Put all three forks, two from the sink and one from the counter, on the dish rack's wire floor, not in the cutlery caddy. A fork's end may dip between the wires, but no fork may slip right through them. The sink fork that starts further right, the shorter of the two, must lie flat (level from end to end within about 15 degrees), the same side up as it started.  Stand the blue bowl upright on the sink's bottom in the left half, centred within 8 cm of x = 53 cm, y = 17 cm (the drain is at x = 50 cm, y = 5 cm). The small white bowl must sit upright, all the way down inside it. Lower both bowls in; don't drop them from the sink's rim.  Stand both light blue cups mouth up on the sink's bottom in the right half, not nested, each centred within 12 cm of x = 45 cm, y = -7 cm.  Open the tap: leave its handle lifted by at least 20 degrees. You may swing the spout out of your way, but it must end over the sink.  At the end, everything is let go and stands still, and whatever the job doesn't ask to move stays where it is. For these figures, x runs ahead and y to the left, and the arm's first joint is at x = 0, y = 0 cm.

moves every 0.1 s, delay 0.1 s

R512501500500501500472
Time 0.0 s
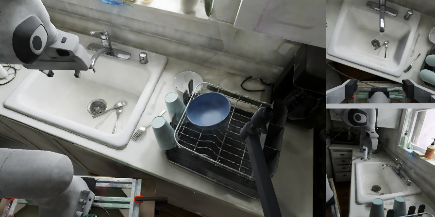C559 R421638366501600499600499497078e414553251

R523502499500503499472
R546504498500506498487
R566507497500507497509
R583510497500508496500
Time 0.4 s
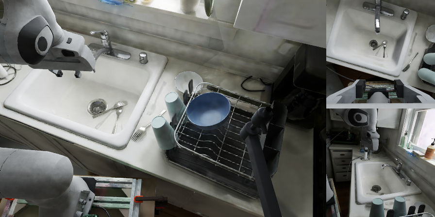C559 R430638365502600500600498491050e414553251

R592513496500509496500
R595515497499510496500
R596515498498510496500
R596515500497510496500
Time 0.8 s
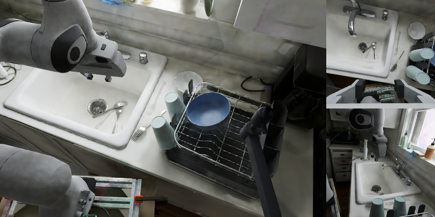C559 R457640363505600503598496479050e413551256

R597515502497510496500
R598516501496510496500
R599517500496511495500
R599519498496512495500
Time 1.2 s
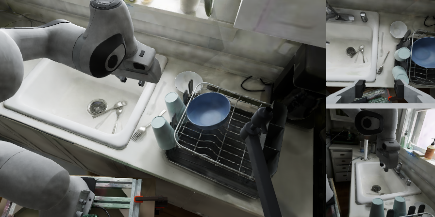C559 R485642361508600503594493467050e418548269

R599521495496512494500
R598524492496514494500
R598526489496515494500
R595529484497517494500
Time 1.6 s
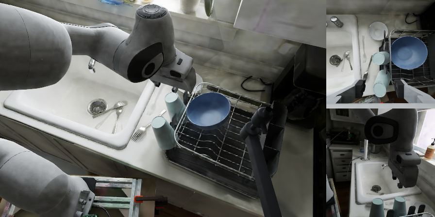C559 R513647358514599501587488453050e426547284

R593532481498518494500
R586534480499519495500
R580534479499519495500
R568531483499517496500
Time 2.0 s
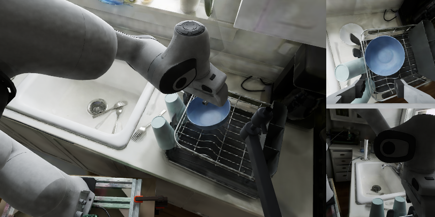C559 R535653351520598497577483439050e436549297

R558527486499515496500
R544521491499511497500
R533516494500509498500
R521511498500506499500
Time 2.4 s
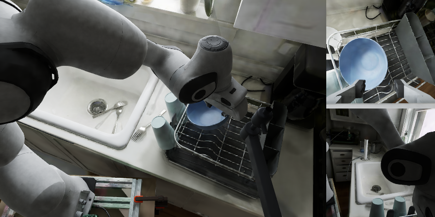C559 R552660345523597493567479429050e445554307

R513507500500504500500
R507505502500503500500
R505505502
R503505501
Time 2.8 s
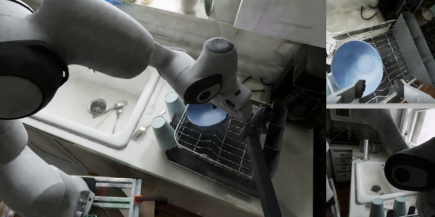C559 R554661345524597493565478428050e447556309

R503506501
R503505501
R503504501
R502502500
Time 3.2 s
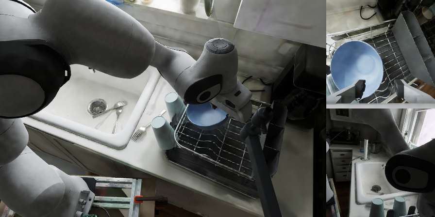C559 R555662345523597493564479426050e447556310

hold
hold
hold
hold
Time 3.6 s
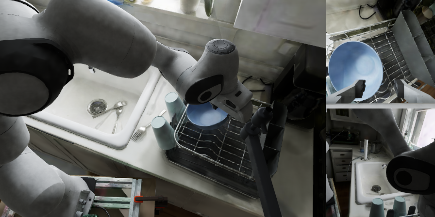C559 R555663345524597492564478426050e448557311

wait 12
R503507499501500501500
R508516498
R511524497502499501500
R515532496
R517536497
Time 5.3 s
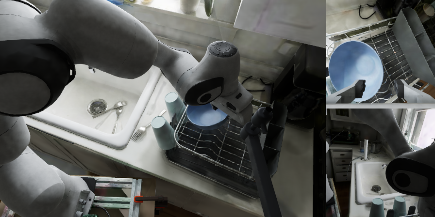C559 R555665344522597495564482425050e449558312

R518538498
R517534500
R516530501
R514521502
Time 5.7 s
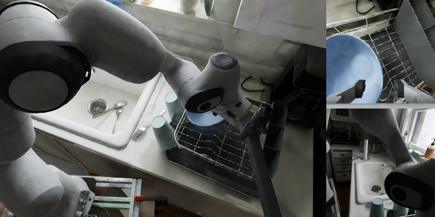C559 R557673343521598494564482425050e452561314

R512514502
R511509502
R510507502
R510507502
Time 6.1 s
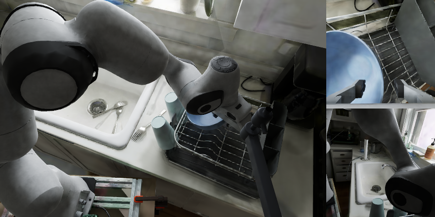C559 R558675343521597494564481425050e454563316

R509508501
R508508501
R506507500
R504505501
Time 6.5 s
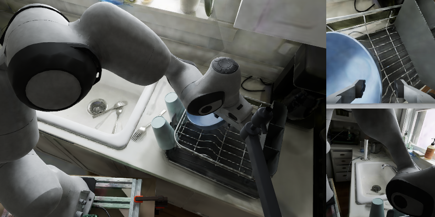C559 R560677343522597494564481426050e456564316

R502501501
hold
R499497500
R498498500
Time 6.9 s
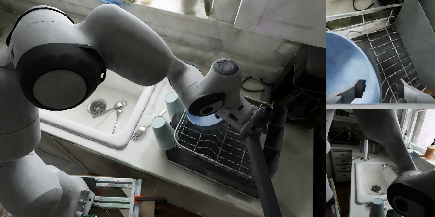C559 R561678344523597494565480426050e457565317

R498498499
R498498499
R498498499
R498498499
R498498499
R498498499
R498498499
R498498499
R498498499
R498499499
R497499499
R497500499
R497500499
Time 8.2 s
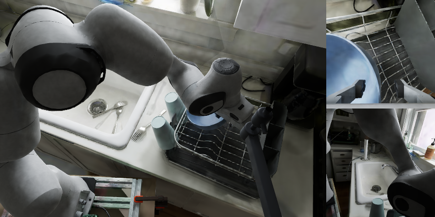C559 R561677344523597494564481426050e456564317

R497501499
R497500499500500501494
R498500499500500501494
R499500500500500500489
R500500500500500500489
R500500500500500500489
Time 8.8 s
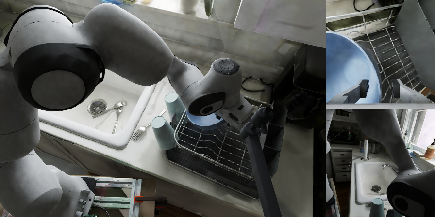C559 R560677344522597494565481426032e456564317

R500500500500500500489
R500500500500500500489
R500500500500500500491
R500500500500500500493
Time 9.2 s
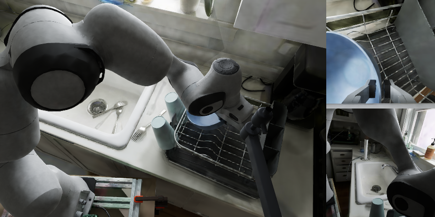C559 R560677344522597494565481426009e456564316

R500500500500500500494
hold
hold
hold
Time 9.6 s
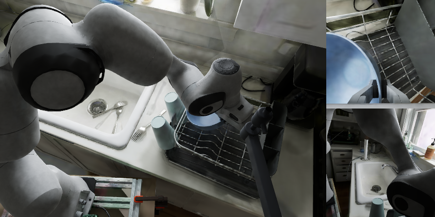C559 R560677344522597494565481426003e456564316

R500501500500500500504
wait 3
R506493498
R511486496
R513477495503500505500
R514469496505499510500
R511462499509498517500
R507458503512498522500
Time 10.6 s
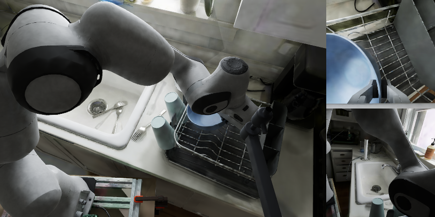C559 R561672341513599498566490426003e456563313

R496456507513498522500
R489456509512498519500
R468457513508499512500
R449457516504500507500
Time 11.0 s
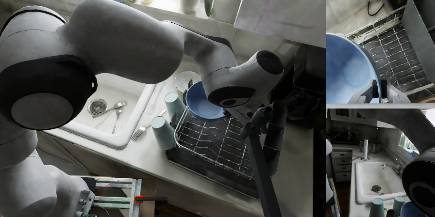C559 R557659343491599511568514428003e454559306

R429461519502500503500
R412465519500500502500
R401474516
R397481512498499500500
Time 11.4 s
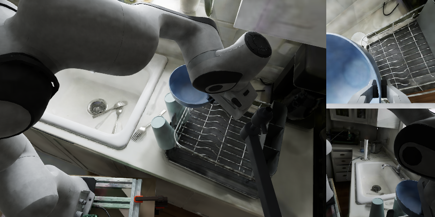C559 R535648352485598515568521430003e442552299

R398489510498498499500
R402495509498498497500
R404498509498498497500
R406499510498498496500
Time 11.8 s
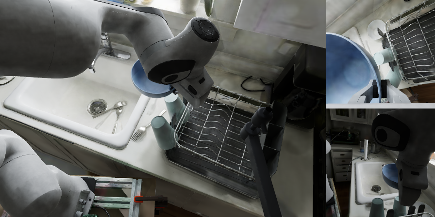C559 R504646358480597515570524433003e425547287

R407498511498498496500
R409497512499498496500
R410496514499498496500
R410495515500499497500
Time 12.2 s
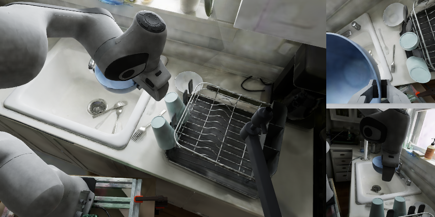C559 R474647363479597511574523437003e414547275

R409496518502500498500
R409496519503500498500
R411501523503500498500
R413506526502500498500
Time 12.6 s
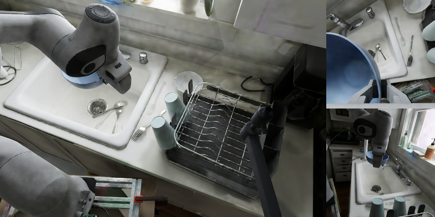C559 R448647369478597511576524440003e407548268

R417516532502500499500
R420525537
R428538545
R433550552
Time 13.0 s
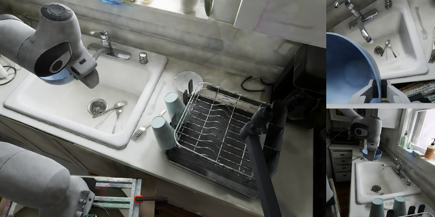C559 R418652377479597513578525443003e407548270

R440562558
R444570564498502502500
R450579566498502503500
R455586565498502504500
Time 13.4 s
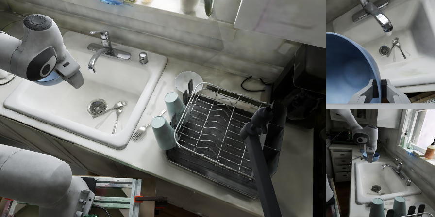C559 R402669389481597514579523444003e411548292

R464595558498503504500
R471601551498503503500
R481606542499503502500
R488608536
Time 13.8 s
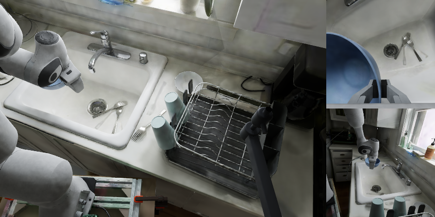C559 R394695399479597512578524442003e416558325

R494608531
R498607529
R499598528
R499589527
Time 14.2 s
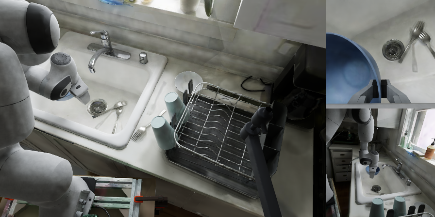C559 R393724402480597511577523441003e419578348

R499572525
R498558524
R498542522
R498530520503500501500
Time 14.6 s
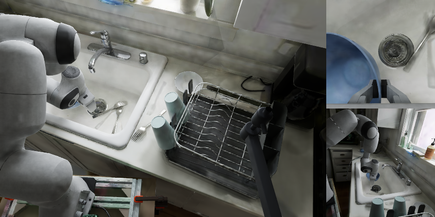C559 R394740404479597510577522441003e421594358

R498523517
R499520515
R499517514
R499514513
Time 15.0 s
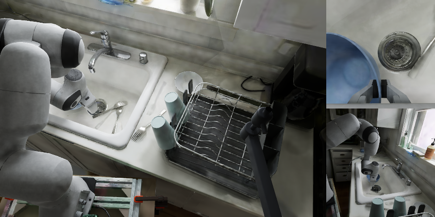C559 R393746405479597510577523440003e421599360

R499512513
R499511512
R499510512
R499510512
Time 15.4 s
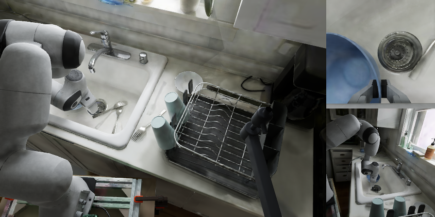C559 R393746406479597511577523441003e421601361

R499510510
R499508507
R499504504
hold
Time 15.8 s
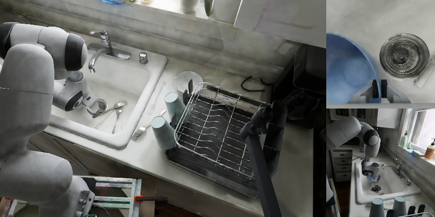C559 R393749408479597512578524442003e422603361

R500497500
R499497499
R499497498
R499497498
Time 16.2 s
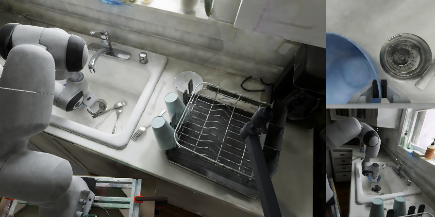C559 R393749409479597513577525441003e422604362

R500497498
R500497498
R500497498
R500497498
R500497498
R500497498
R500497498
R500497498
R501498498
R501498498
R501498498
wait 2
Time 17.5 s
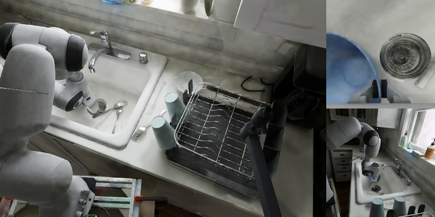C559 R393749408479597513577525441003e422604362

hold
hold
hold
hold
R500501500500500500523
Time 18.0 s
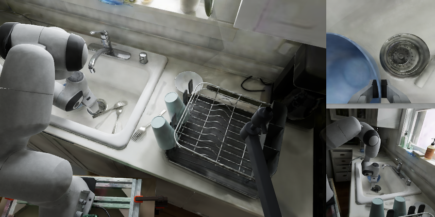C559 R393748408479597513577525441003e422603361

R500501500500500500523
R500501500500500500515
hold
hold
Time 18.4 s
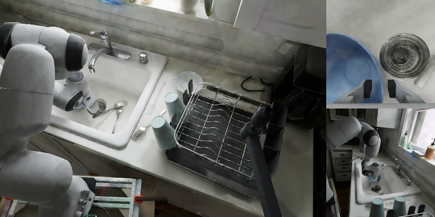C559 R393748408479597513577525441025e422603361

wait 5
R502488499
R505476497
R506451495499499499500
R506428493498498498500
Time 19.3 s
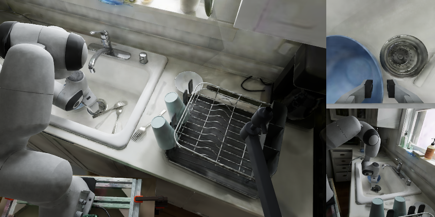C559 R394746408479597513577525441025e422600360

R503408491496496496500
R501395489495495493500
R498389487495495491500
R494387486495495490500
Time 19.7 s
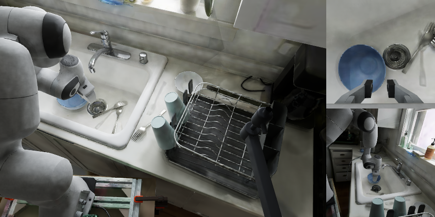C559 R396720408482598508581519445025e417577346

R492388486496495491500
R494392486496494491500
R505399488496494491500
R516405490496494491500
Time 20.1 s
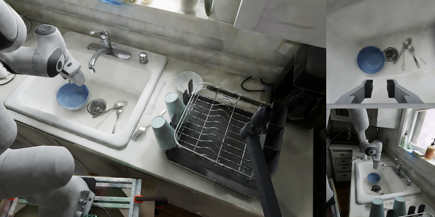C559 R394687406491600502586509449025e410557323

R532419493496494491500
R543432496497493491500
R560451500497493491500
R573466504497492490500
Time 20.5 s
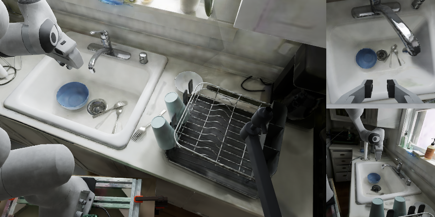C559 R406665403502600498589498454025e414549307

R585483508496492491500
R592494511496492491500
R594502513497491492500
R594506515497491492500
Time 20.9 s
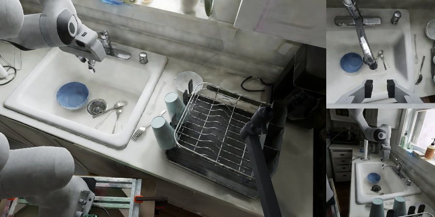C559 R434661402511599495591488460025e419548304

R594510518496491492500
R594512521497491491500
R595514523497491491500
R596514524497491490500
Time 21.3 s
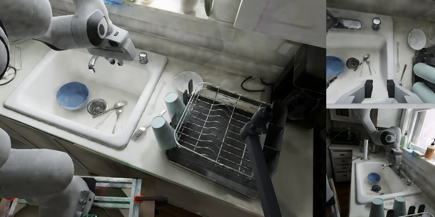C559 R463663402519598493592480466025e423550309

R597514525497491490500
R598514525497491490500
R589522527497492491500
R581530529497492492500
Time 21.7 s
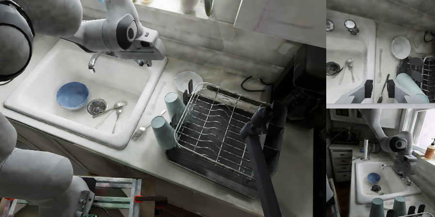C559 R492666403527596492592472471025e429556319

R564546534497493494500
R551558537498494495500
R536562539499496497500
R526562538500497499500
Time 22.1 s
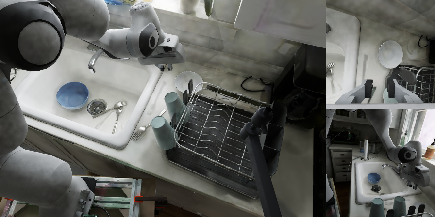C559 R509679407533594491591466476025e435565332

R517549535
R513536531
R509519526
R506508522
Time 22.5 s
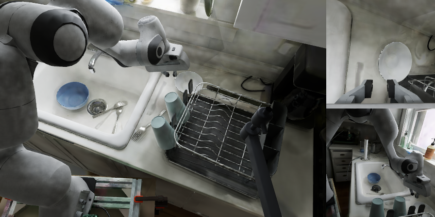C559 R513693411534594489591465477025e439574341

R503502519502498501500
R501501517502498501500
R500502514
R500504509
